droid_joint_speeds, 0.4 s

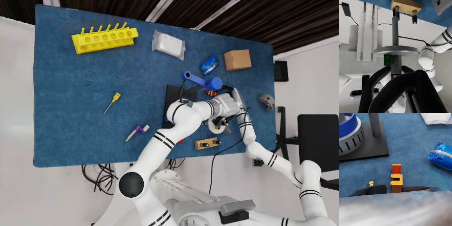R joints 36 -105 31 -71 -37 48 -23, 500 -175 28, 25 78 -57, 95 -31 0, 26, tips -10 97 118, -29 119 145, -26 72 85, -38 80 64, -56 81 57. L joints -55 -95 -78 -70 -117 52 210, 359 -36 245, -78 -35 -52, 41 -91 0, 19, tips 21 98 108, 48 121 136, 41 79 83, 54 82 67, 68 86 54. Camera 345 507 967, 6 -42 -91, -1 -91 42

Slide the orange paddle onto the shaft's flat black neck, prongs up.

[0.06, -0.08, 0.01, 0.10, 0.01, -0.01, 0.00, 0.67, 0.000, 0.000, 0.000, 0.000, 0.000, 0.000, 0.000, 0.000, 0.000, 0.000, 0.000, 0.000, 0.000, 0.000, 0.000, 0.00, 0.00, 0.00, 0.00, 0.00, 0.00, 0.00, 1.00, 0.000, 0.000, 0.000, 0.000, 0.000, 0.000, 0.000, 0.000, 0.000, 0.000, 0.000, 0.000, 0.000, 0.000, 0.000]
